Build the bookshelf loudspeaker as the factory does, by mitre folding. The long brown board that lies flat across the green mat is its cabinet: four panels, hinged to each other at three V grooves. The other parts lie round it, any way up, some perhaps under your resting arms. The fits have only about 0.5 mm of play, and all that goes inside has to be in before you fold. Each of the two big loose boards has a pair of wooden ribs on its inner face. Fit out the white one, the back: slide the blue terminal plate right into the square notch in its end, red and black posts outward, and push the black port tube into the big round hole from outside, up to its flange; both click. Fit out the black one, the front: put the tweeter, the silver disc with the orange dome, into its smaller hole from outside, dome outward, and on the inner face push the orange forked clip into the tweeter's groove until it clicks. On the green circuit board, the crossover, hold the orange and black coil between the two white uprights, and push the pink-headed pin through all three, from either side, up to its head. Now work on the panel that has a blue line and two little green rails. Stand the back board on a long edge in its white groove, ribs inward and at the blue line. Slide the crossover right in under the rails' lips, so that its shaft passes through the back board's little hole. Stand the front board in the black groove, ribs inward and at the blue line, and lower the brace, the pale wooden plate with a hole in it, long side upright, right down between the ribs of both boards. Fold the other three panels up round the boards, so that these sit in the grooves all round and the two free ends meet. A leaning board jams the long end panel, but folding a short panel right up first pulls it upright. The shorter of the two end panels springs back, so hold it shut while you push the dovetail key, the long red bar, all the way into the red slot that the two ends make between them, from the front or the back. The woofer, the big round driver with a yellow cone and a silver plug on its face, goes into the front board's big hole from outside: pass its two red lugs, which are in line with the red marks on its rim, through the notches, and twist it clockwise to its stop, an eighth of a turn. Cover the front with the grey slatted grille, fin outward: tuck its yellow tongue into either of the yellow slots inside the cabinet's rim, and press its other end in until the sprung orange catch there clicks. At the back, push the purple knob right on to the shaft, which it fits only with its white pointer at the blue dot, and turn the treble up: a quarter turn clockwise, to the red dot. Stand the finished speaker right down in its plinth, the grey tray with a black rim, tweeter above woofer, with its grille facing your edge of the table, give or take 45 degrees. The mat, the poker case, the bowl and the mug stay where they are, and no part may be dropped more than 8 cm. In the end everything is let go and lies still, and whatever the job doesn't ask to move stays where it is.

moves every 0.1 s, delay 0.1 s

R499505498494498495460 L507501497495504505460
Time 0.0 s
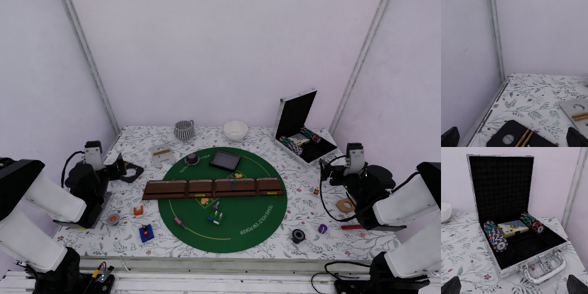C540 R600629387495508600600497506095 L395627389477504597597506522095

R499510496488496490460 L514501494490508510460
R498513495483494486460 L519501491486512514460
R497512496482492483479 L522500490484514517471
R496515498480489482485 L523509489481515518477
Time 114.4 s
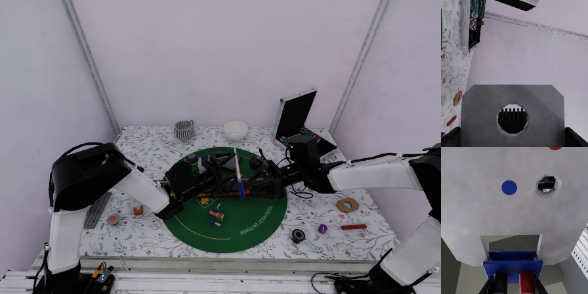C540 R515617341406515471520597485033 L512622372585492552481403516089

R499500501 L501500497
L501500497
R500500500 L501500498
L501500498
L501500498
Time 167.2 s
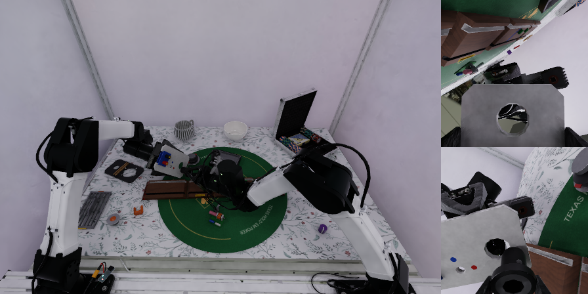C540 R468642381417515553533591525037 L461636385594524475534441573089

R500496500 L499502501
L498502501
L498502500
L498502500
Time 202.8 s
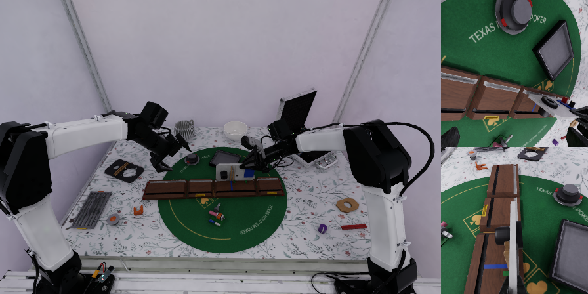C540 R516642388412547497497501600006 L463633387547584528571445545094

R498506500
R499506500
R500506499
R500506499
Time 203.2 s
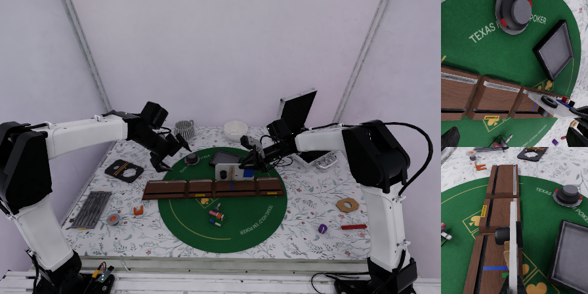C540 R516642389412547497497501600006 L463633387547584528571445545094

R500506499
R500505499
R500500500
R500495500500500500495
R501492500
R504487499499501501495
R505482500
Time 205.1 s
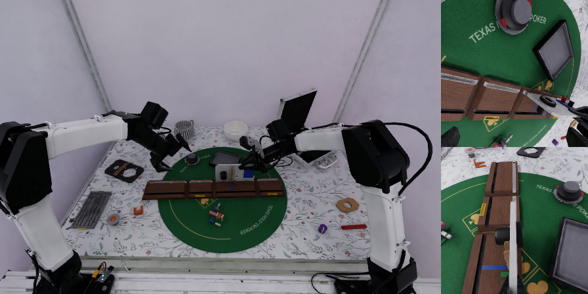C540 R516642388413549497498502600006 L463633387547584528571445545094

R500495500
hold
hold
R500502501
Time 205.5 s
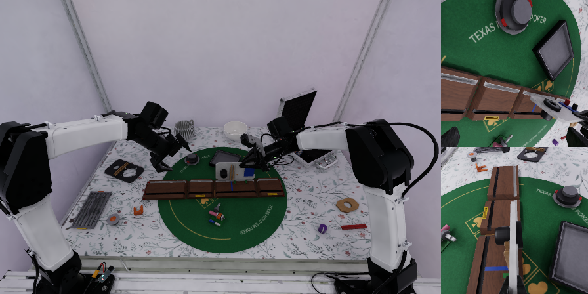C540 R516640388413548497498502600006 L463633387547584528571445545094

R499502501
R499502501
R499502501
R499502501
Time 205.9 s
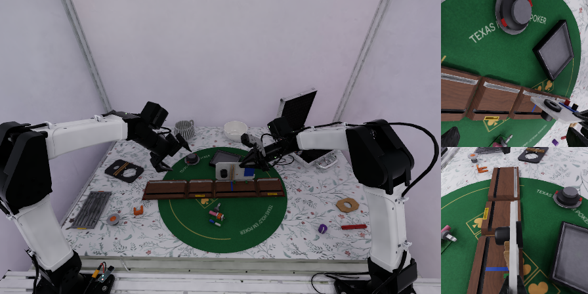C540 R516640388412548497498502600006 L463633387547584528571445545094

R499502501
R500502501
R500503501
R500503500
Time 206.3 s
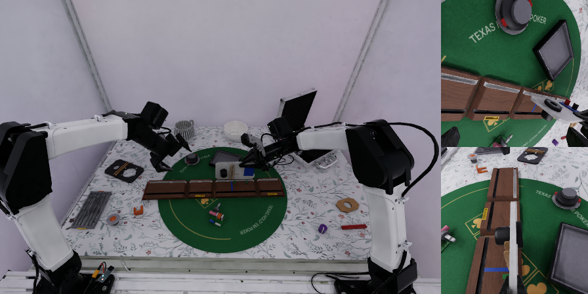C540 R516640388412547497498501600006 L463633387547584528571445545094

R500503500
R500503500
R500503500
R500503500
R500503500
R500504500
R500505500
R500507500
R500509500
R500510499
R500510499
R498510498
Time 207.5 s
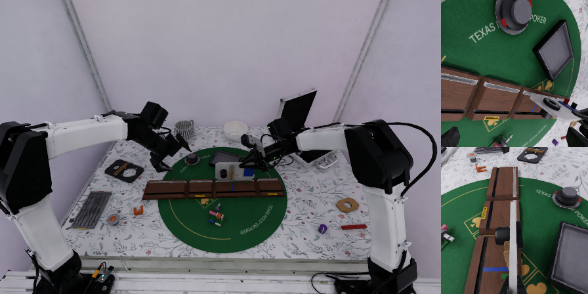C540 R516641388412547497498501600006 L463633387547584528571445545094

R496509498500499498495
R496509498
R497508499
R498506500
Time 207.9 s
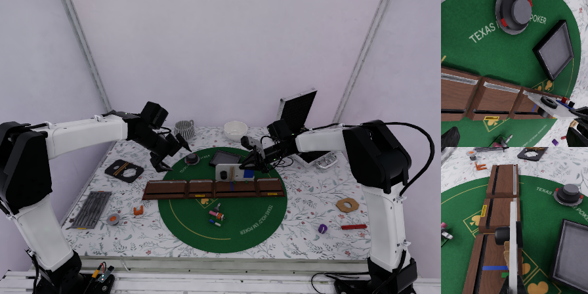C540 R516642388412547497498502600006 L463633387547584528571445545094

R498506500
R498506500
R498506500
R498506499
R498504499
R498503499
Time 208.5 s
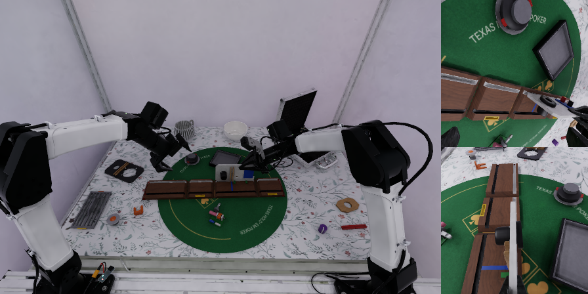C540 R516643388412548497498502600006 L463633387547584528571445545094

R499503499
R499503499
R499503499
R499503499
R499503499
R499502499
R499502499
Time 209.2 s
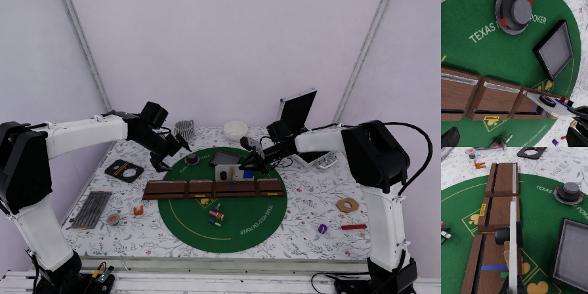C540 R516643388412548497498502600006 L463633387547584528571445545094

hold
hold
hold
R500501500499500500515
R500500500499500500515
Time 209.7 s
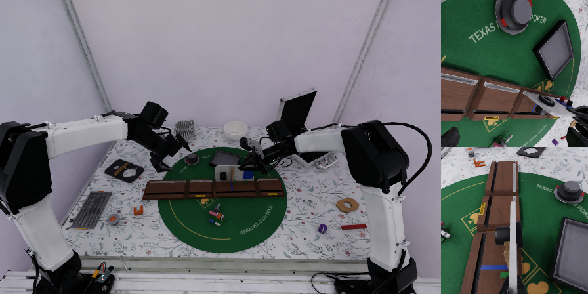C540 R515644388413549497498501600006 L463633387547584528571445545094

R500500500499500500514
R501496502
R502493504
R502493504
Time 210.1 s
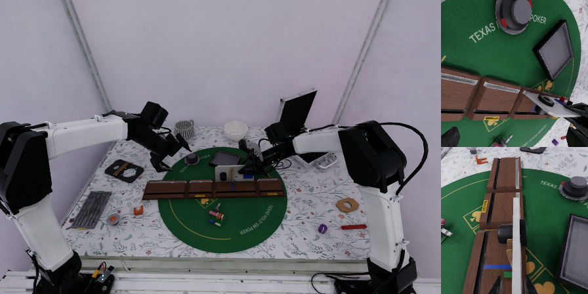C540 R515646387413550496497503600020 L463633387547584528571445545094

R502493504
R502493503
R501493503
R501494502
R500494502
R500494501
R500494501
R500495501
R500495501
R500495501
R500495501
R500496501
hold
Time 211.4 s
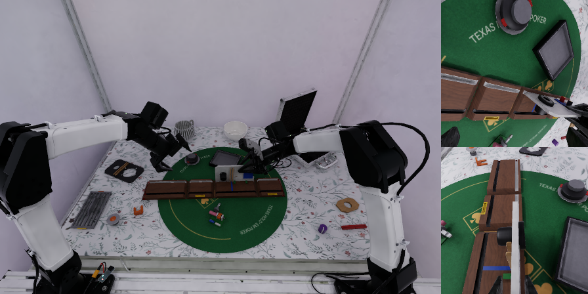C540 R515644387413549496497502600020 L463633387547584528571445545094

hold
hold
hold
R509496501500500500511
R518491502500500500511
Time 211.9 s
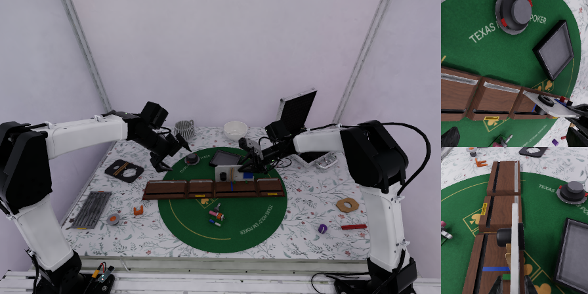C540 R515644388413549497497502600024 L463633387547584528571445545094

R525487502500500500507
R529484501
R528484497
R526487494
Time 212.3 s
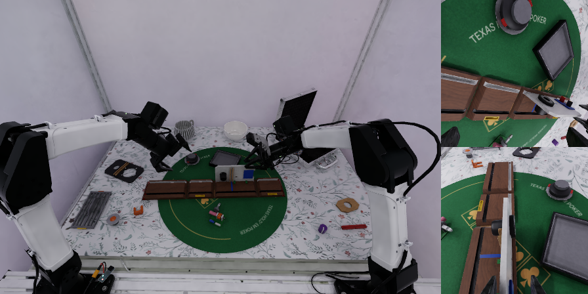C540 R523639391413549500500500600031 L463633387547584528571445545094

R528486490498497497500
R530484488496498495500
R517484478493498489500
R503486469489499483500
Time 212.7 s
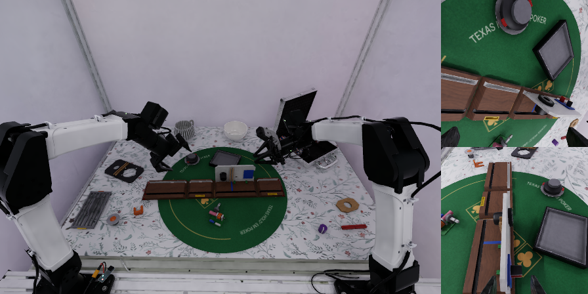C540 R530634391414550500501501600031 L463633387547584528571445545095

R490495462488500477500
R483504458487501473500
R481513456487504470500
R484517460488507469500
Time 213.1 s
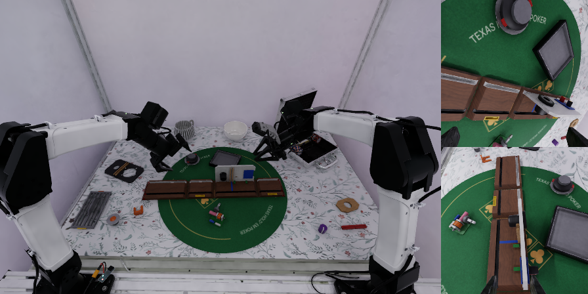C540 R527627384422562497500505600031 L463633387547584528571445545095

R487519463490510468500
R487519465493511468500
R487520465497513468500
R487521466500514469500
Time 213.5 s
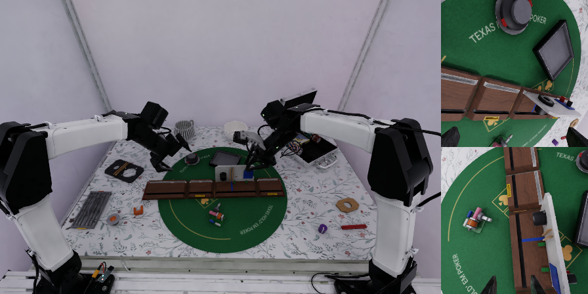C540 R518629372441581495508512599031 L463633387547584528571445545095

R488523467505515470500
R488524470508516471500
R488527472512517473500
R489530473515518474500
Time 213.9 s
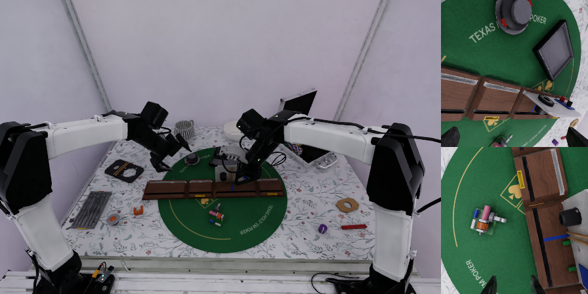C540 R510633360461592504519504598031 L463633387547584528571445545095

R497526484512515480500
R498531487514515482500
R498537488516515484500
R499537490515513485500
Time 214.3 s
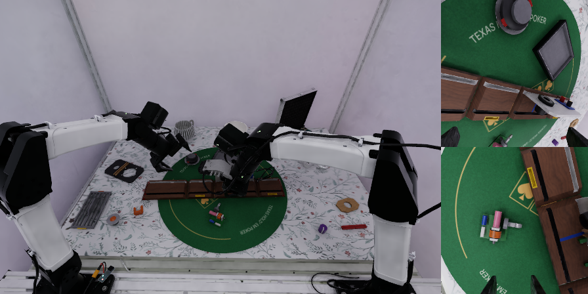C540 R505636353472595516528492596031 L463633387547584528571445545095

R494538486515511487500
R494537489514510489500
R498539494514510489500
R500540494513509488500
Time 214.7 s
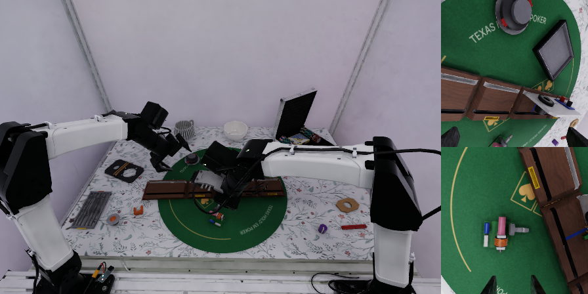C540 R500640347479593530536479591031 L463633387547584528571445545095

R503535497510507489500
R504532498510506490500
R506530499509505491500
R506530498509504491500
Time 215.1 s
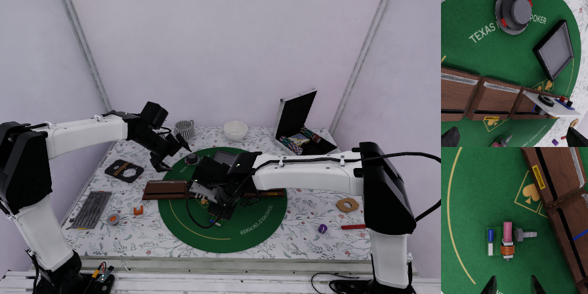C540 R498643346483591537540472587031 L463633387547584528571445545095

R506532497508503491500
R506532496508503491500
R506532497508503491500
R507530498507503491500
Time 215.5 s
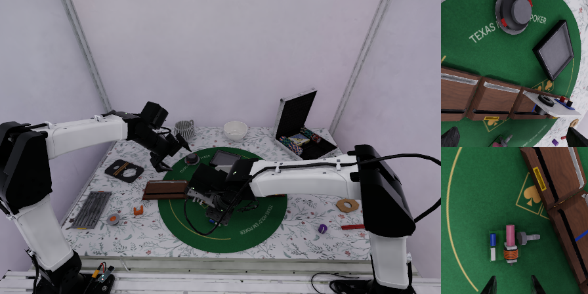C540 R497645344484590540541469586031 L463633387547584528571445545095

R508527499506502491500
R510526500505502491500
R511525501505501491500
R511525500504501490500
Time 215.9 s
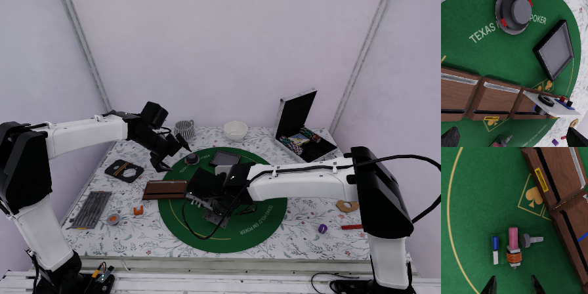C540 R496646344484589542543468585031 L463633387547584528571445545095

R512525500504501490500
R510522500504501491500
R509514500503501494500
R504503502503500497500
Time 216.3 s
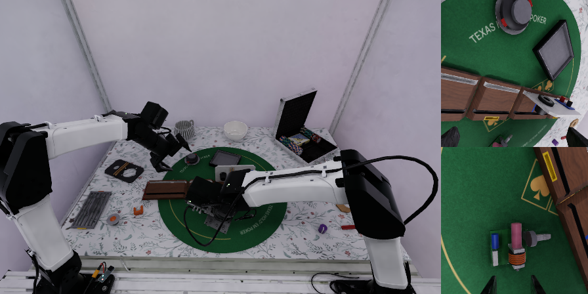C540 R499653343492589544540463584031 L463633387547584528571445545095

R501496503
R499496502
R498497501
R498497500
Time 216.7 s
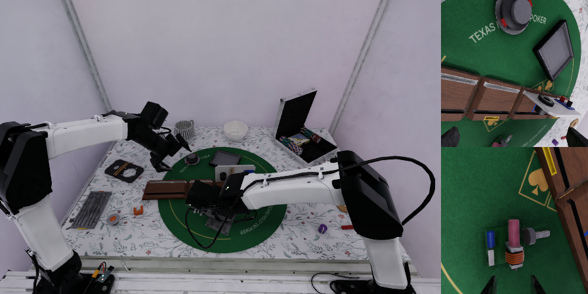C540 R499653344493589546540460583031 L463633387547584528571445545095

R498497500
R498497500
R498497500
R498497500
R498497500
R498497500
R498497500
R498497500
R498497500
R498497500
R498497500
R498497500
R499498499
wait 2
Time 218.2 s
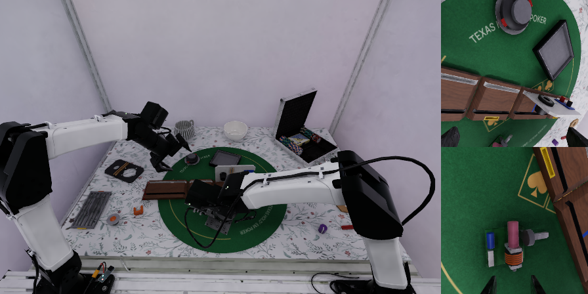C540 R499653344492589546540461583031 L463633387547584528571445545095

hold
R501505504
R502510507
R502513510
R503517509
R506520509
R508523509499502497500
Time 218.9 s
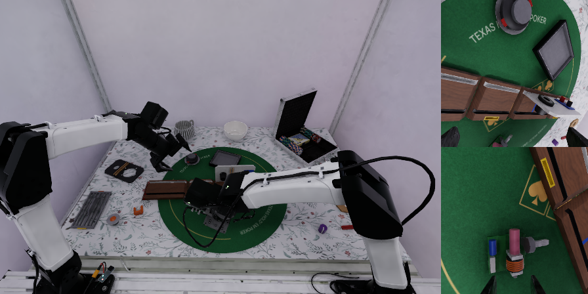C540 R497652345488588546540461583031 L463633387547584528571445545095

R509525507498502496500
R509527506498502496500
R510530506498502495500
R510530506498502495500
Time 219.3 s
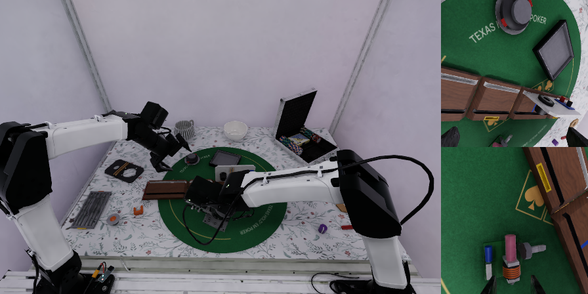C540 R496653346487587547541462583031 L463633387547584528571445545095

R511529505498501494500
R512526503498501494500
R512524502498501494500
R512524502498501495500
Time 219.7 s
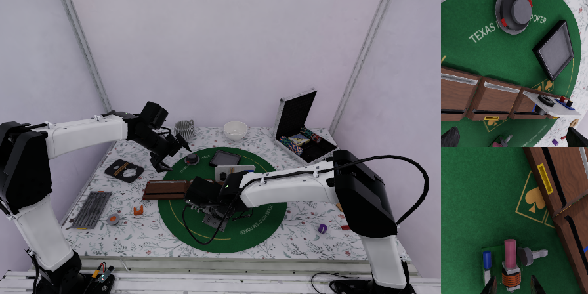C540 R496654347487587547541462583031 L463633387547584528571445545095

R512524502498502495500
R511522502498502495500
R507514501499501496500
R502504500
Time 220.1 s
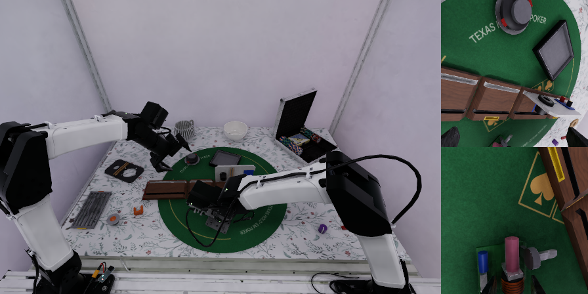C540 R498660348492589545540461583031 L463633387547584528571445545095

R500498500
R500498500
R500498500
R500498500
R500498500
R500498500
R500498500
R500498500
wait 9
R500499500500500500479
R500498500500500500479
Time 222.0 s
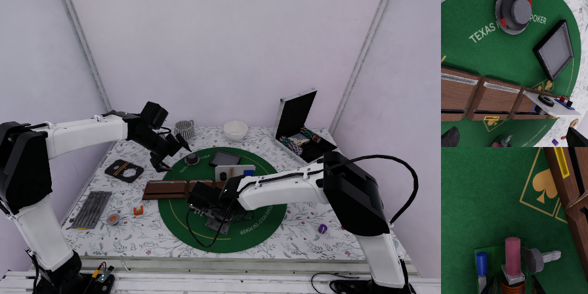C540 R499661348492589545540461583024 L463633387547584528571445545095

R500498500500500500486
R500498500500500500491
R500498500500500500491
R500498500500500500491
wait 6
R500490500
R500481500
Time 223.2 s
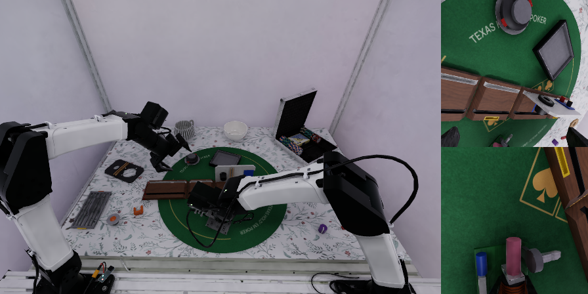C540 R499661348493589545539461583019 L463633387547584528571445545095

R501470502500499500490
R500461505500498501490
R507454516499493502490
R515452525497489502490
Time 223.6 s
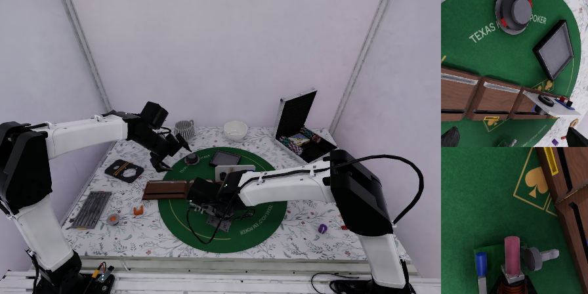C540 R500653348494589545537461584019 L463633387547584528571445545095

R523461533496485501490
R524469534496481501490
R519479528496479501490
R518490525497476501490
